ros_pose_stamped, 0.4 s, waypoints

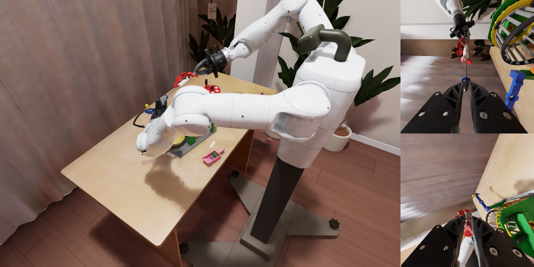R 553 -96 284, 53 79 -32, -42 -9 -91, 10. L 563 139 255, 49 -87 10, 2 -10 -99, 11. Camera -54 745 856, 41 -59 -69, -82 -57 0
right_pose: {position: {x: 0.5529, y: -0.0961, z: 0.2845}, orientation: {x: -0.732, y: 0.350, z: -0.084, w: 0.579}}
right_gripper: {position: 0.0095}
left_pose: {position: {x: 0.5631, y: 0.1392, z: 0.2550}, orientation: {x: -0.181, y: 0.646, z: -0.720, w: 0.177}}
left_gripper: {position: 0.0111}

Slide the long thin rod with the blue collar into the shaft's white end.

right_pose: {position: {x: 0.5530, y: -0.0960, z: 0.2844}, orientation: {x: -0.732, y: 0.350, z: -0.084, w: 0.579}}
right_gripper: {position: 0.0000}
left_pose: {position: {x: 0.5610, y: 0.1349, z: 0.2561}, orientation: {x: -0.188, y: 0.647, z: -0.717, w: 0.176}}
left_gripper: {position: 0.0000}
